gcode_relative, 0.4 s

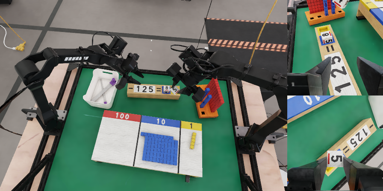R 180 -101 163, 1 41 -91, 54 77 35, 30. L 231 66 136, -22 -82 -54, -97 26 0, 36. Camera -198 21 824, 45 3 -89, 9 -100 2

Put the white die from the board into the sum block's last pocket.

T1 G91 G1 X1.3 Y-3.3 Z0.4 A-0.4 B0.0 C-2.0 S0.0
T2 G91 G1 X0.0 Y0.0 Z0.0 A0.0 B0.0 C0.0 S35.9
